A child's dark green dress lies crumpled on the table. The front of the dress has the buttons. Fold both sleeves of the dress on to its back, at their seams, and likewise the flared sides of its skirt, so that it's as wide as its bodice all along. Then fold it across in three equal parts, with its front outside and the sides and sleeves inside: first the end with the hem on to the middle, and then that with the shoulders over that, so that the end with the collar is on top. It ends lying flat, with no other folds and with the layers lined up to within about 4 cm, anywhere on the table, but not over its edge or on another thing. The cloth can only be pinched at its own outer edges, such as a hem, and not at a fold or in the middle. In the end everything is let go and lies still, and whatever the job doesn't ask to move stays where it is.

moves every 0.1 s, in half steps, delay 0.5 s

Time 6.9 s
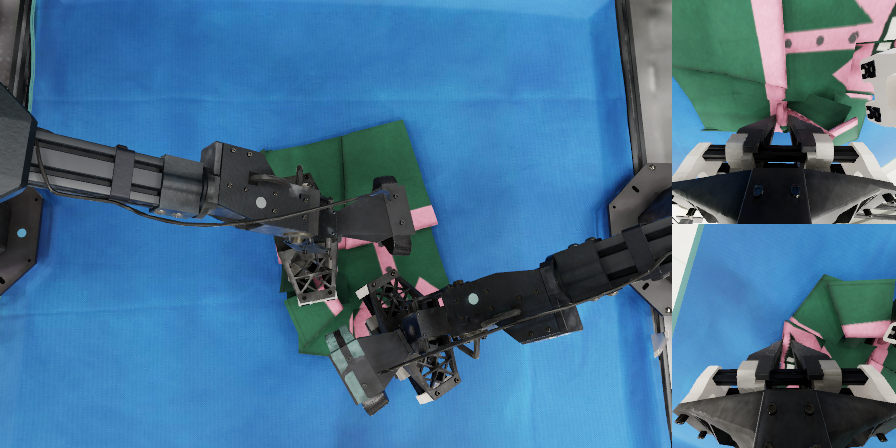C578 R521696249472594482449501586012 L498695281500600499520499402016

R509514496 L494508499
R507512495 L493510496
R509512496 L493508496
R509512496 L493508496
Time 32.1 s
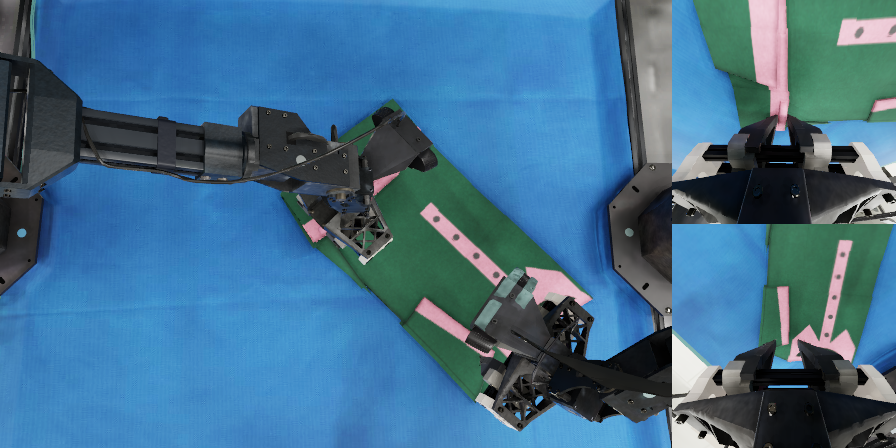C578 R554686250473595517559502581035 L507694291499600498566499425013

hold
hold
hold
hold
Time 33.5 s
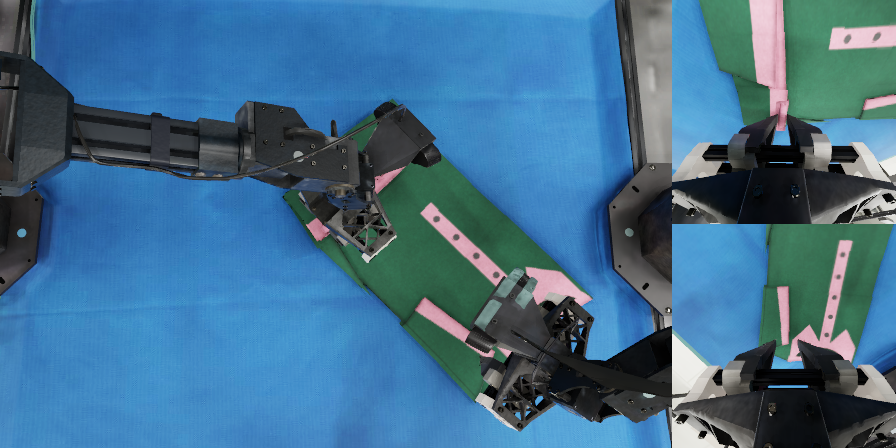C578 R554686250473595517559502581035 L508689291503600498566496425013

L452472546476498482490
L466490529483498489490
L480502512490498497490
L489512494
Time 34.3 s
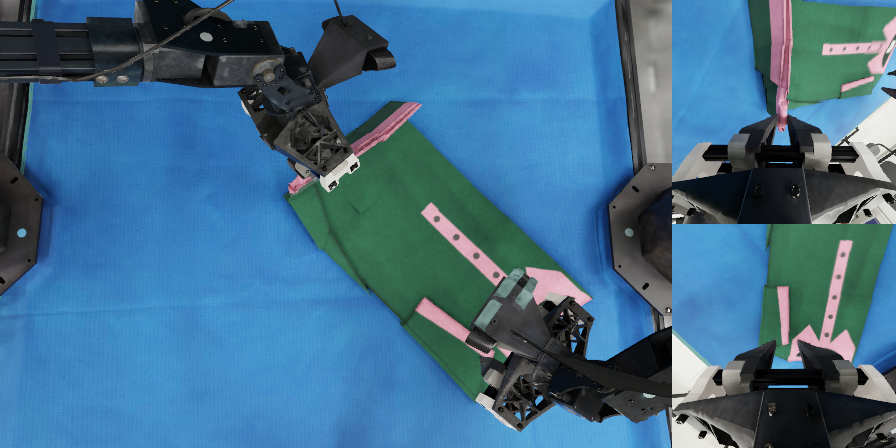C578 R554686250473595517559502581035 L500673303521596480564471429013

L499508493
L497508496
L499506497
L500504500
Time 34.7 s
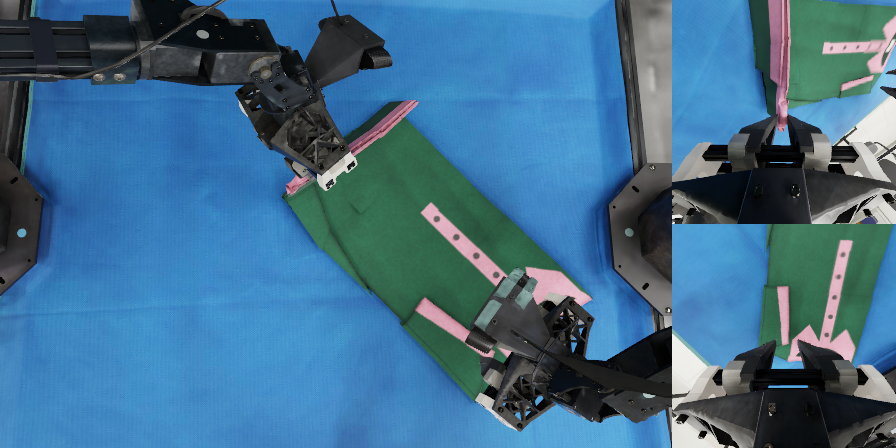C578 R554686250473595517559502581035 L499674302520596479564471429013

hold
L500504500
L500504500
hold
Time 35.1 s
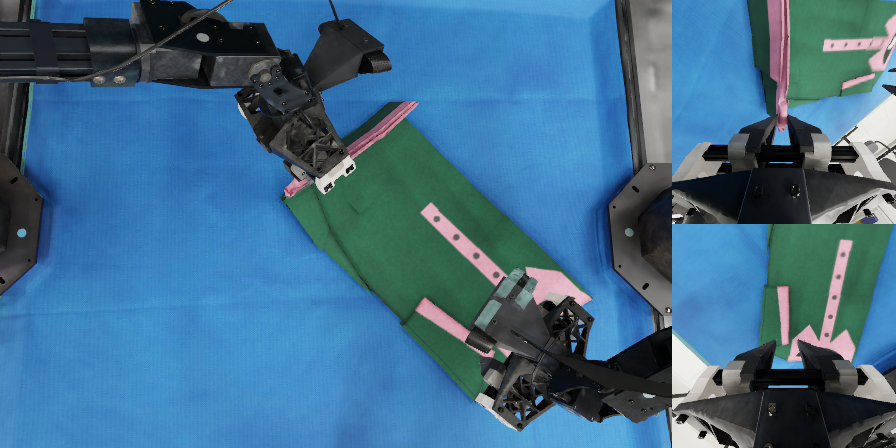C578 R554686250473595517559502581035 L499674302520596479564471428012

hold
hold
hold
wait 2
L482496520490500490490
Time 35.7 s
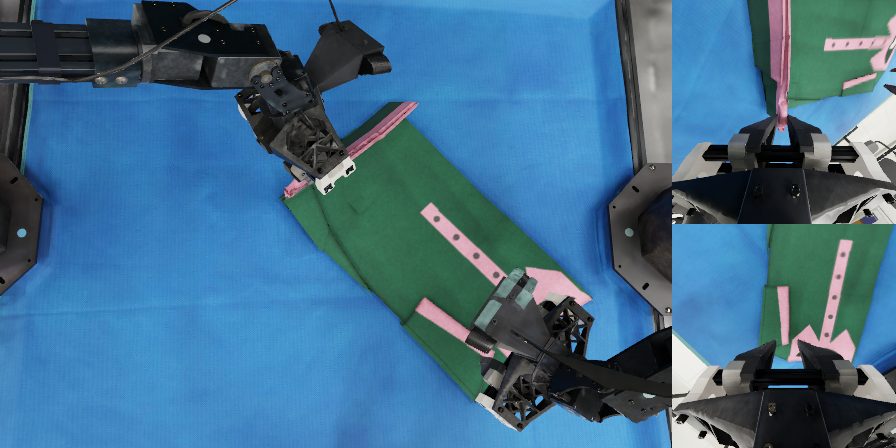C578 R554686250473595517559502581035 L499675302519596479564471429012

L466494541480500482490
L453498561472496476490
L451502569472492473490
L456510555471492475490
L461516545472492476490
L468520533475494479490
L473526528477494483490
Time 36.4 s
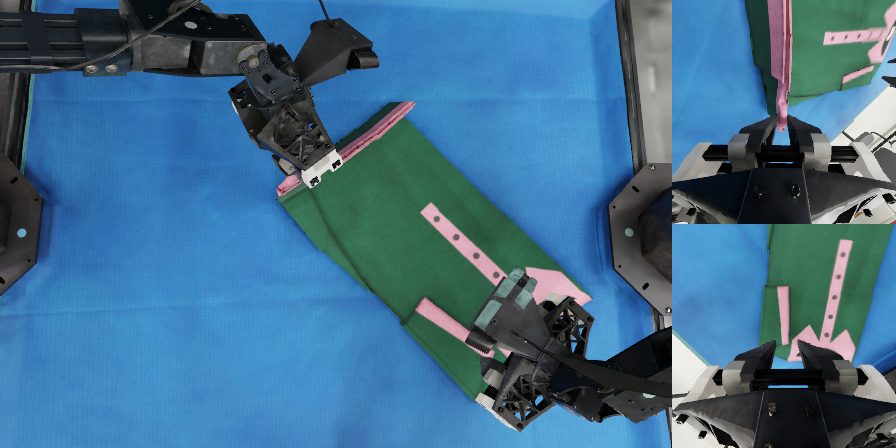C578 R554686250473595517559502581035 L493676307527590466558457431012

L481520514484496491490
L489512508490496497490
L494506499495498502490
L495506497
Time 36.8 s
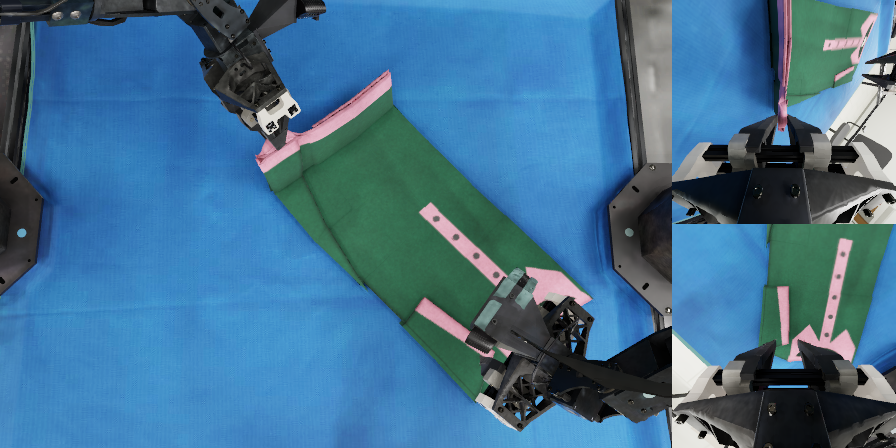C578 R554686250473595517559502581035 L488678315541579455550439439012

L494504499
L494504499
L494504499
L497502501
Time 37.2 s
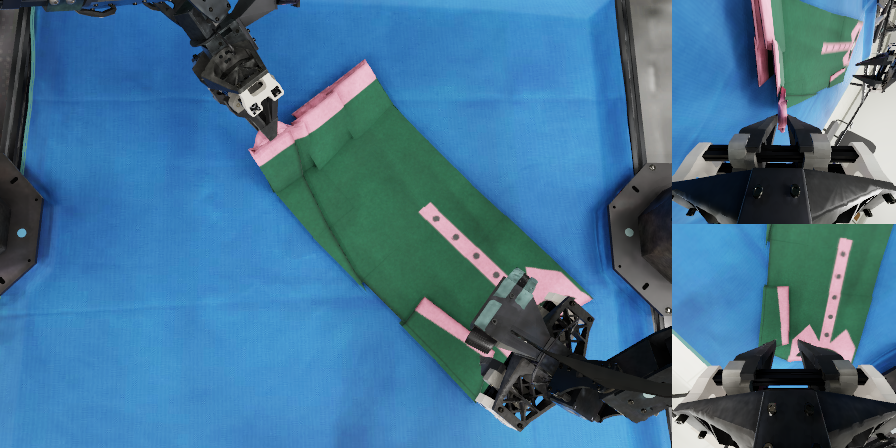C578 R554686250473595517559502581035 L486680317544576452549435442012

hold
hold
L497500501500498500523
L499500502500498500523
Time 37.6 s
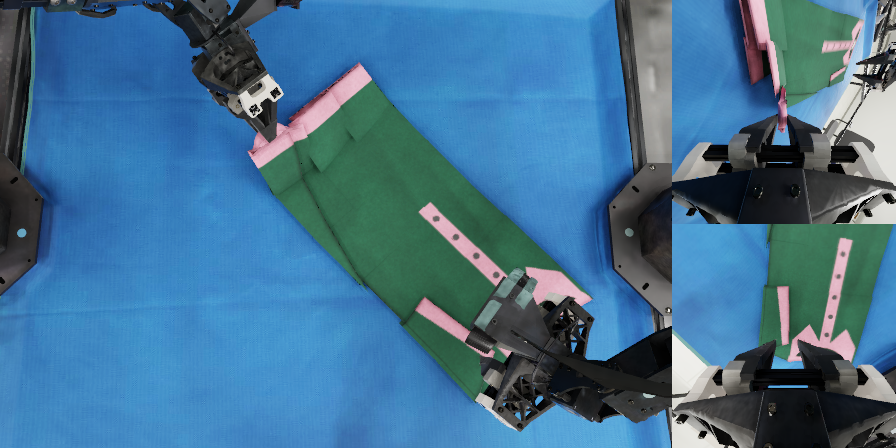C578 R554686250473595517559502581035 L486680317544576451549435443012

L500500500500500500518
hold
hold
hold
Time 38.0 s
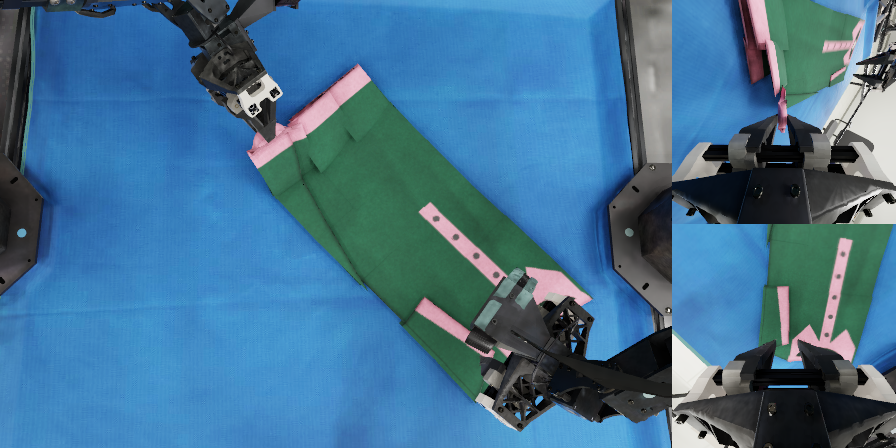C578 R554686250473595517559502581035 L486680317544576451550434443023

hold
L491474511504506497500
L483450523507512495500
L493456521521532487500
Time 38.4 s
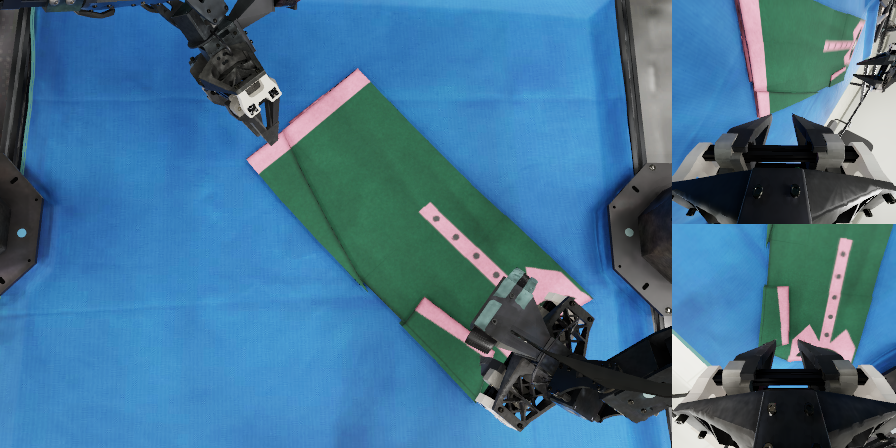C578 R554686250473595517559502581035 L485681317544576451550434443033

L504476514535554478500
L515498502539566476500
L520508493540572477500
L522516489538572477500
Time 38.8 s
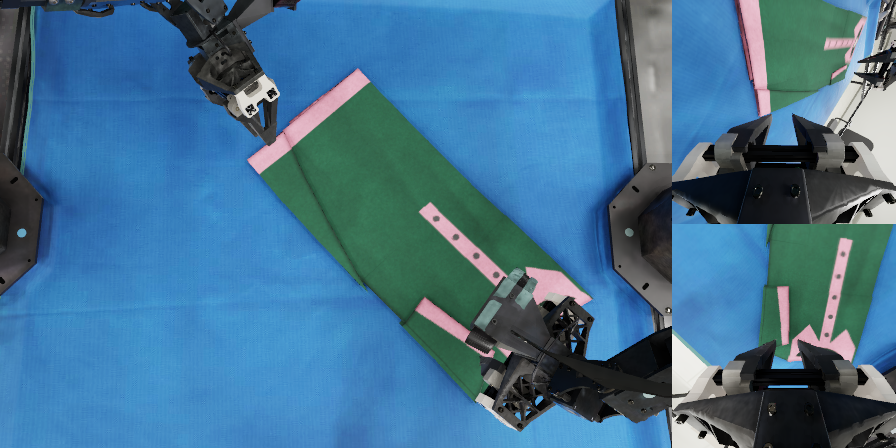C578 R554686250473595517559502581035 L483678318541576450546435440033

L522518489538572477500
L523520492537572479500
L523518492536572481500
L523518495536574481500
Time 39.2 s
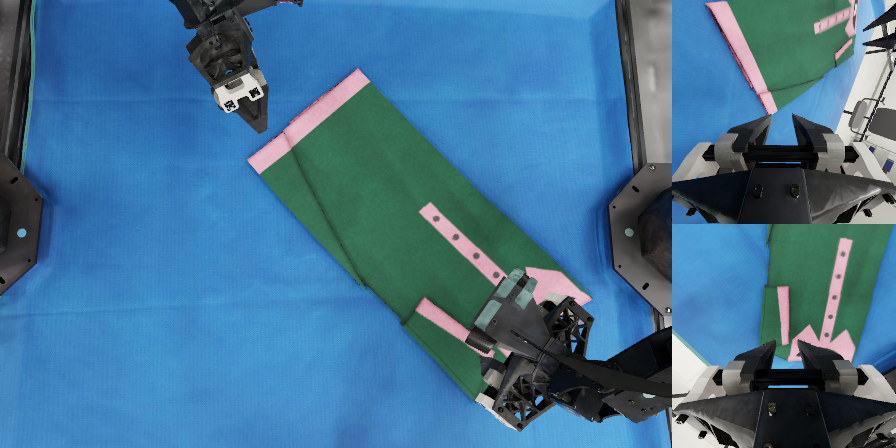C578 R554686250473595517559502581035 L485677319534582453509448415033

L523518492533576482500
L523520492532576483500
L523518492532576483500
L522516494528568486500
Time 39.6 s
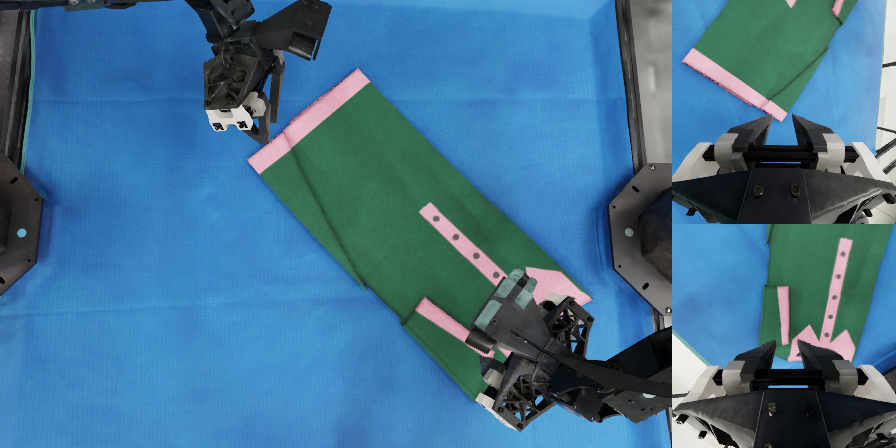C578 R554686250473595517559502581035 L487681317526587458469466411033

L519514495523558487500
L515508497514536492500
L511500501507516495500
L509496500504504497500
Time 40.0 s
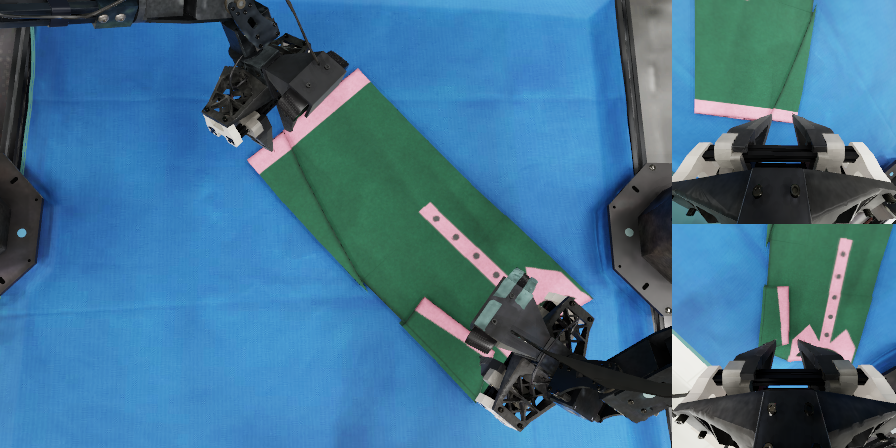C578 R554686250473595517559502581035 L490685315516593467425490435033

L506496501
L506496501
L506496501
L506496501
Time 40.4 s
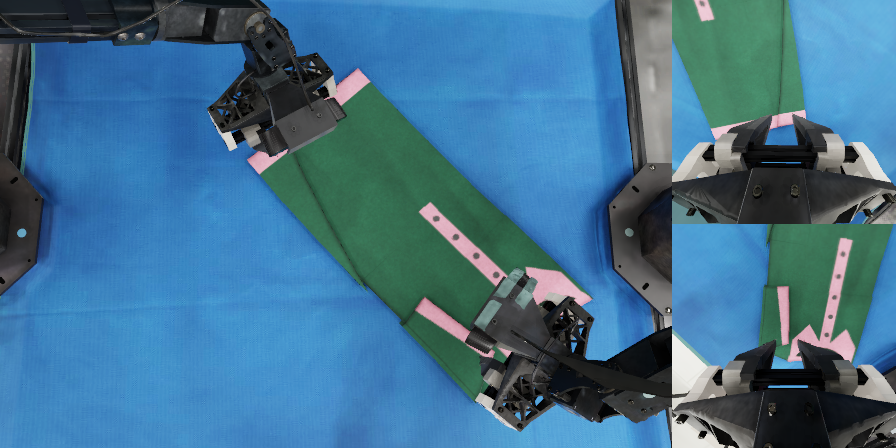C578 R554686250473595517559502581035 L491687314514595471413497450033

L505498498
hold
hold
hold
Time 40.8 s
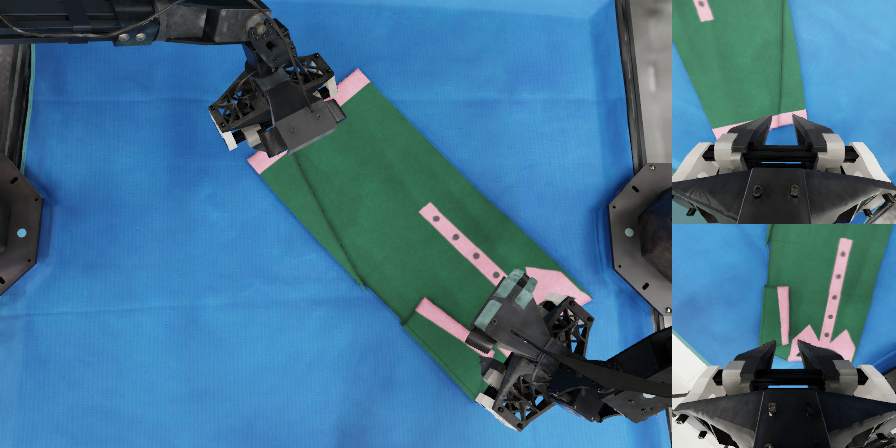C578 R554686250473595517559502581035 L492686315514595471413498451033

hold
hold
R496522507500504500500 L505522487500508500500
R491544511500506500500 L514544475500516500500
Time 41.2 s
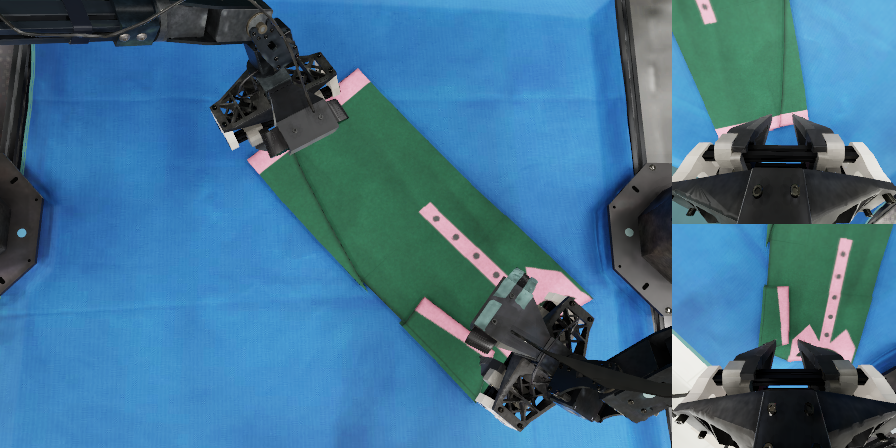C578 R554686250473595517559502581035 L492686315514595472413499451033

R493548512 L513546473500516500500
R498542517503506499500 L509538480500512500500
R502534513 L502528492
R506530510 L501524498
R506528510 L498522499
R506530510 L496524500
R507522508 L491522500
